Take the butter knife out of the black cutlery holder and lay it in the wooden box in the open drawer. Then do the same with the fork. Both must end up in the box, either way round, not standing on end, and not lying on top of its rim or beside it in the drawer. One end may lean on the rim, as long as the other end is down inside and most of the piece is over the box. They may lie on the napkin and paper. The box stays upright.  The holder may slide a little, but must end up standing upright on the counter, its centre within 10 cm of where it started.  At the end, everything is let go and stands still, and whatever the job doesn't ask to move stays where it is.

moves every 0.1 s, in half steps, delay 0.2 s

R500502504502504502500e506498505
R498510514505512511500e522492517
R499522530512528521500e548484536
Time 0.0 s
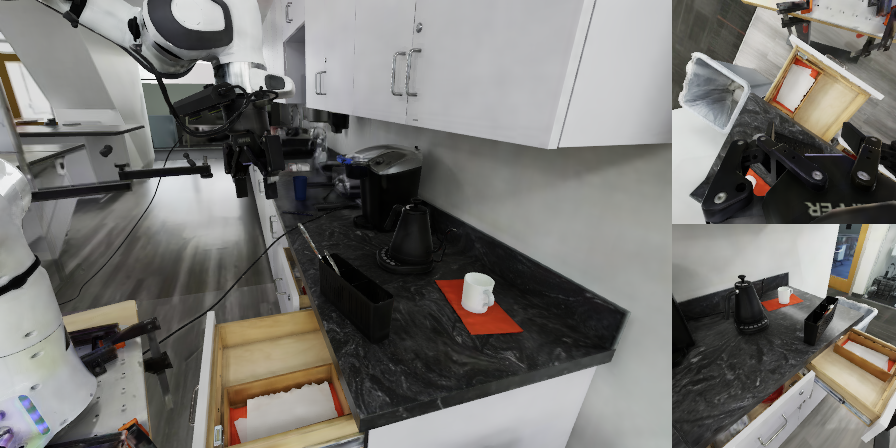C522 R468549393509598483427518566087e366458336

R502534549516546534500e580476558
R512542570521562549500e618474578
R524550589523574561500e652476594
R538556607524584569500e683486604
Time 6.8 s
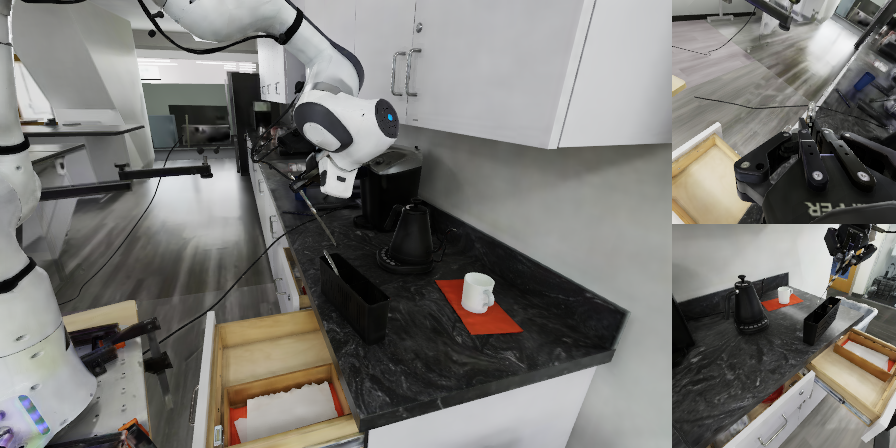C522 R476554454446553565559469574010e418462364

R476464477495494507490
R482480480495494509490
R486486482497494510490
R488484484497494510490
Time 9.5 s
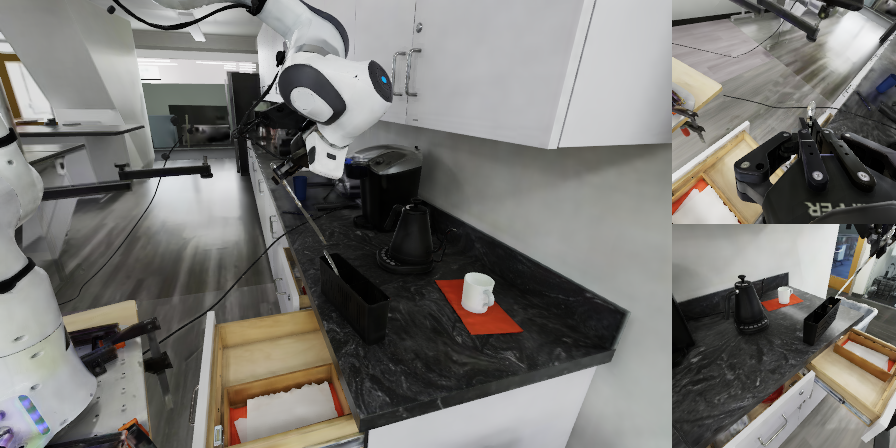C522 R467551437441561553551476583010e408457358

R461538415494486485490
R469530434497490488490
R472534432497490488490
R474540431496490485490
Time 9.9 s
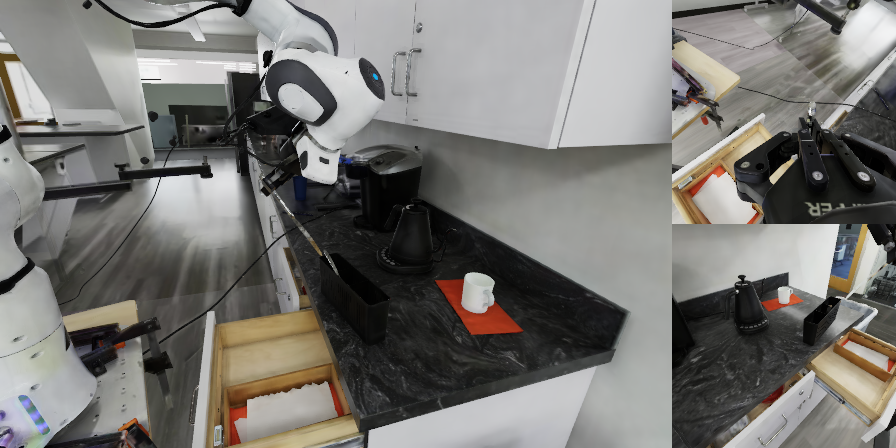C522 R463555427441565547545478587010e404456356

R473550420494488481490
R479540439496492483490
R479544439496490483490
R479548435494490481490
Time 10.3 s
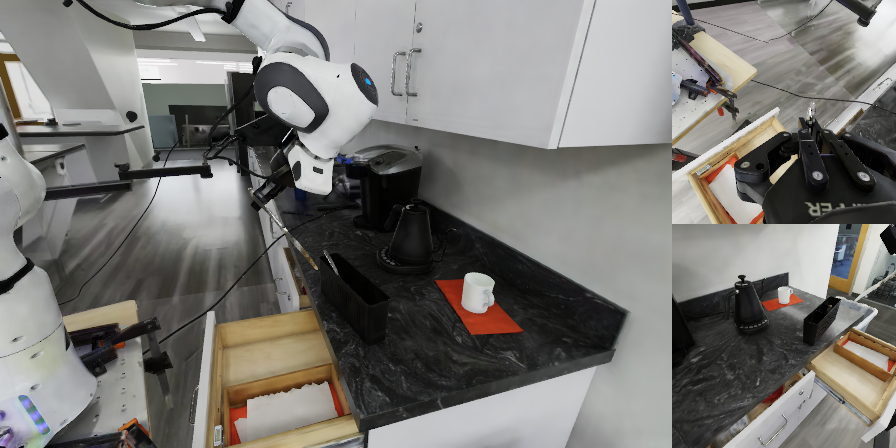C522 R460561417441570540539481590010e401455354

R478556427494488479490
R483544442496490483490
R483548440496490483490
R485552438496488481490
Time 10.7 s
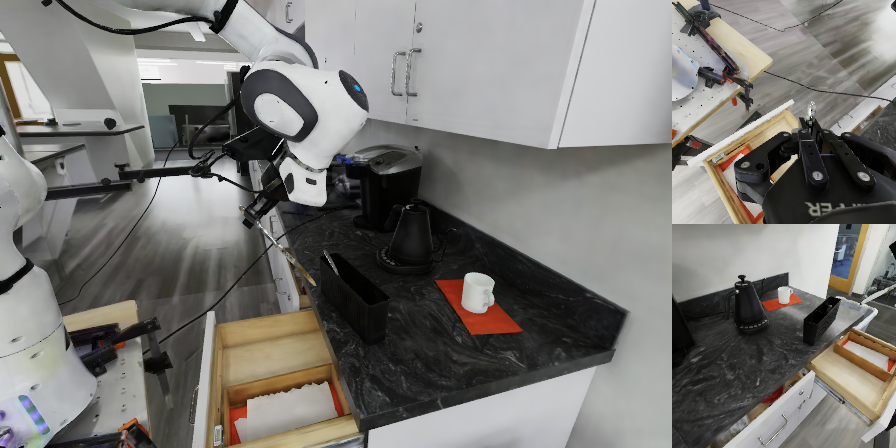C522 R457568408442574534533483593010e399455353

R484562430494486479490
R484548444496490483490
R484552444496488483490
R485558442496488481490
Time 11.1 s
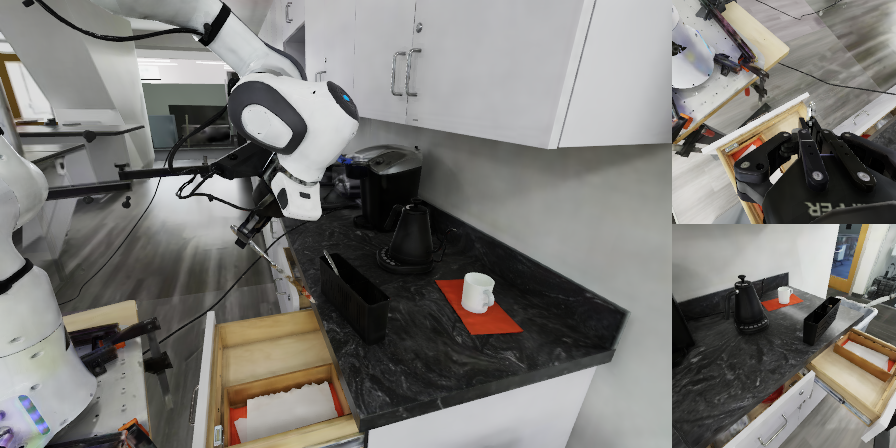C522 R455575399444579527527486595010e397455352

R485566434494486479490
R488552448496488483490
R488556448496488483490
R490562447496486483490
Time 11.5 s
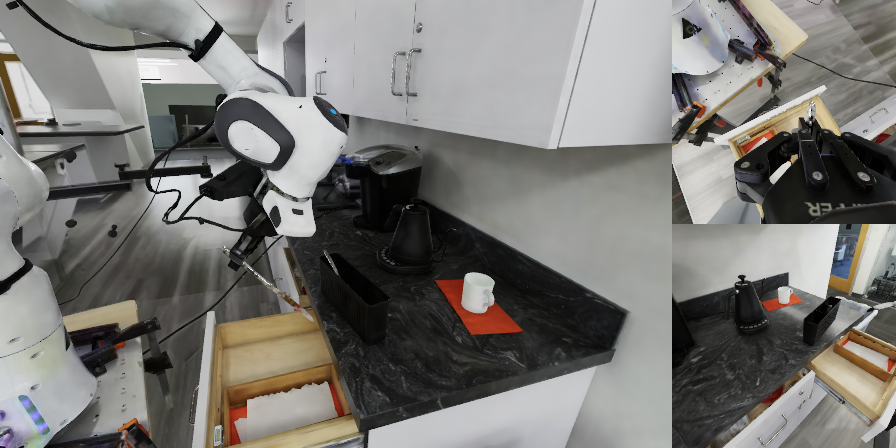C522 R453584391447583520521490597010e396455352

R489574440494484481490
R491560453496488485490
R493566457496486485490
R497576457494486485490
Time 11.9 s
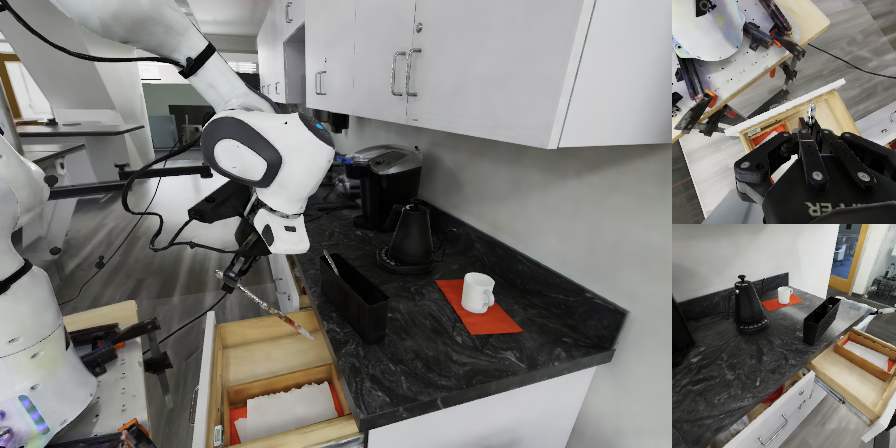C522 R451592384451586514516493599010e397455352

R497590453492484483490
R496574465495486487490
R497580471495484489490
R503586478493484487490
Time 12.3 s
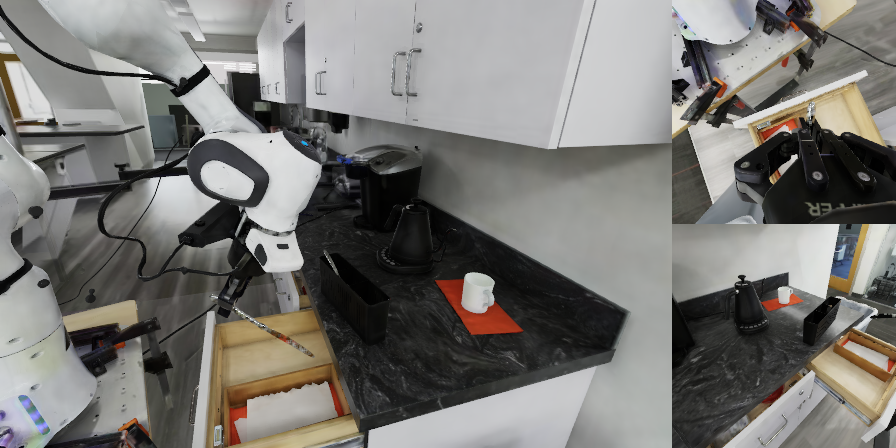C522 R451601378456590508510496599010e400455353

R505600478492482485490
R502582484493484489490
R499586490497488490490
R504590496499492490490
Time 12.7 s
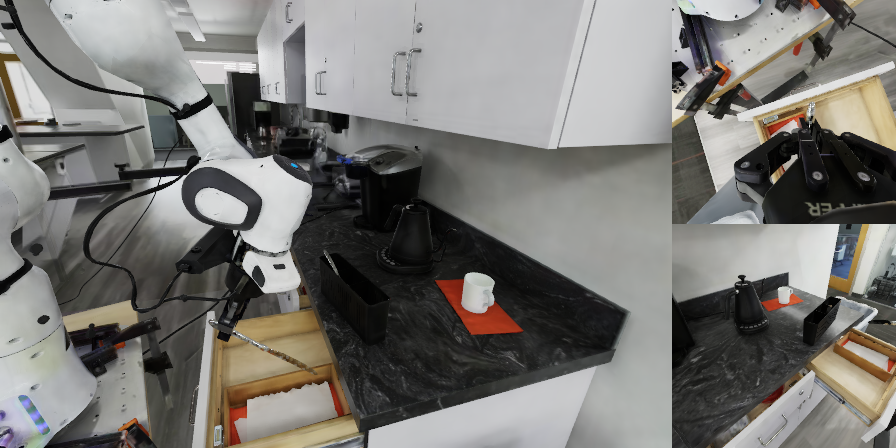C522 R451612375461592501504500600010e407457355

R506598499501494488490
R510608501500494482490
R511612505501496476490
R513614510503496472490
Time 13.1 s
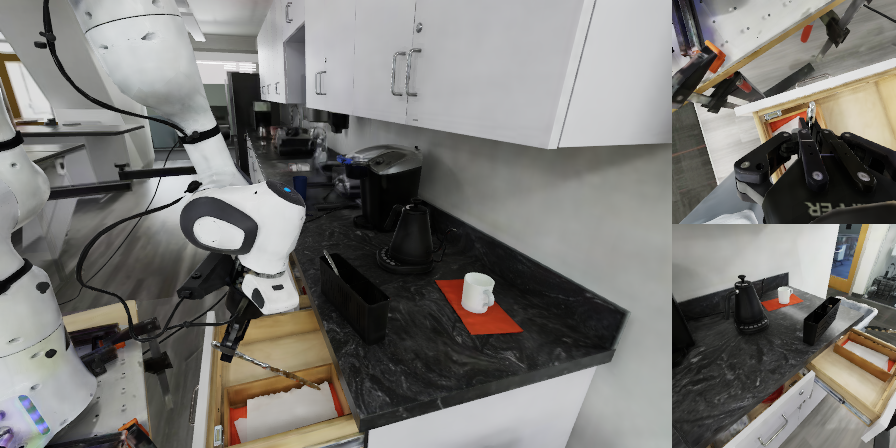C522 R452624374466594499503502600010e418461359

R507586507502496480490
R509584505502496480490
R518586504501498476490
R526596505501498472490
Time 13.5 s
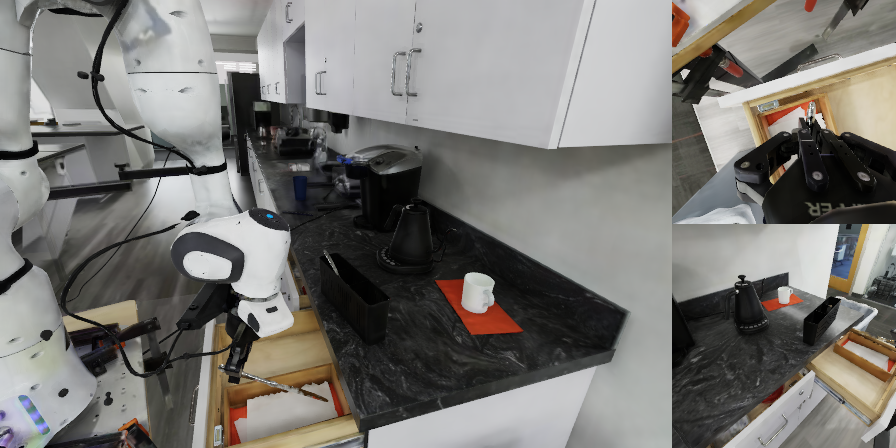C522 R454637375477597499502502600010e431469364

R518578502501498478490
R516586500501496478490
R520592498501498476490
R520578498501498478490
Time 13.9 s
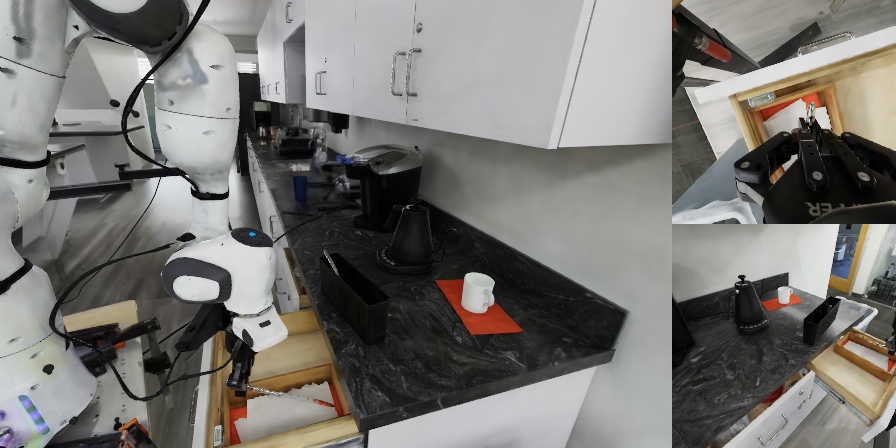C522 R456648377488599499502501600010e442479368

R513580495500498480490
R511578495500498480490
R509566495500498484490
R505556494499498490490
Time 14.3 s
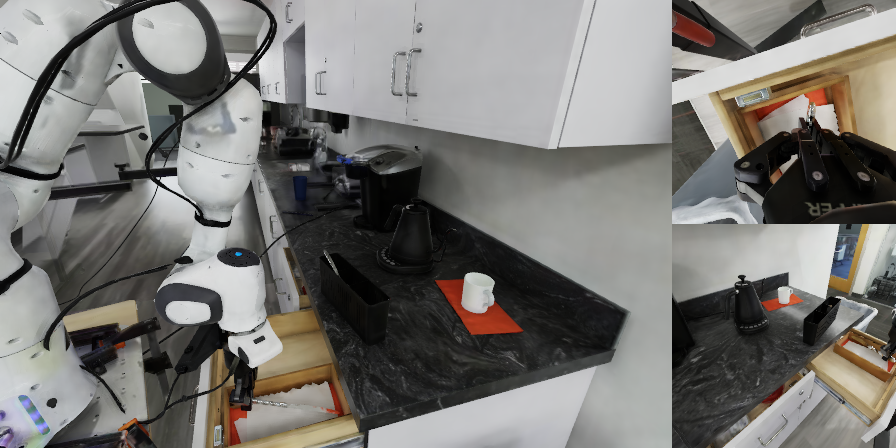C522 R458658377498600499502501600010e451490371

R505540494501498494490
R509526495501498494490
R509514495501498494518
R509508495501496494518
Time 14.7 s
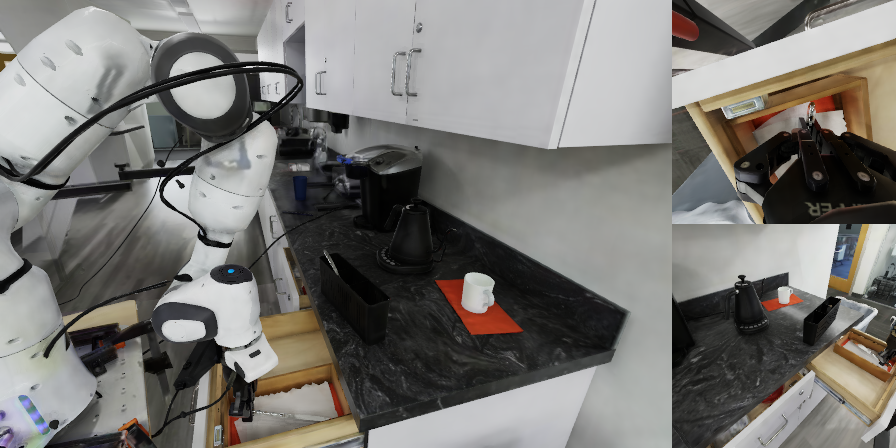C522 R458665377501600499503501600010e456499372

R505502494501496494518
R503498494500496496510
R503476494500496496500
R501452492
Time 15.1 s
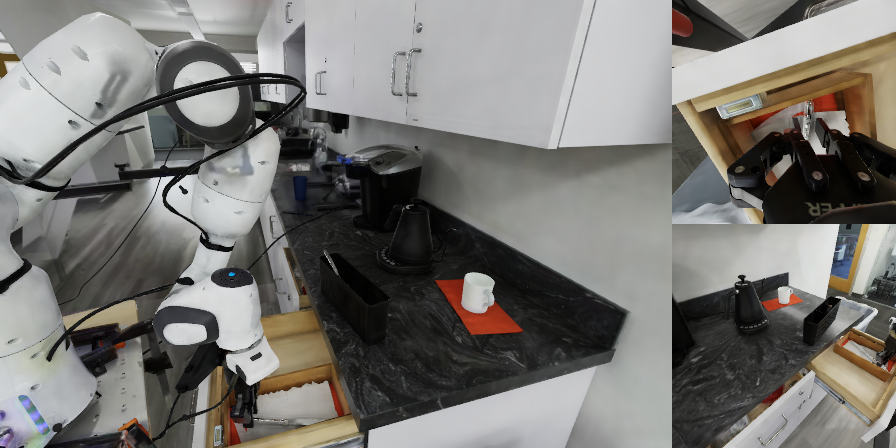C522 R459666377501600500503500600028e457500372

R505406494
R505362494
R502328496498496500531
R497354492498496500531
